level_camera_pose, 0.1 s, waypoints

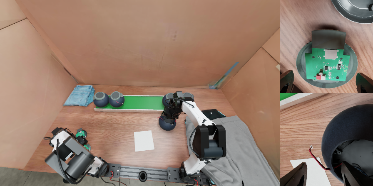R 182 720 381, -40 91 12, 88 41 -23, 44. L -416 802 179, -1 100 0, 62 1 79, 75. Camera 850, -1 76 65, 100 1 0
R546680345460591512588541477044 L396700295499600500562501579075

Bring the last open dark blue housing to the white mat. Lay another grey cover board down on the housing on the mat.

R546684344461591509588540476043 L398703294501600500563500578074
